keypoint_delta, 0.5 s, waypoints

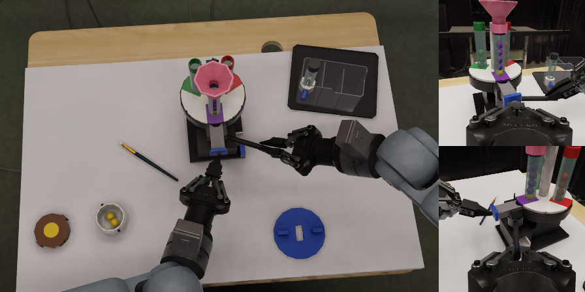R 85 1056 355, -74 61 27, 34 -1 94, 10. L -1 1039 327, 24 38 89, 97 -1 -26, 0. Camera 1147, 0 95 32, 100 0 0

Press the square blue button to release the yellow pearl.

R500500499503500509496501491 L497499525499499500499498500
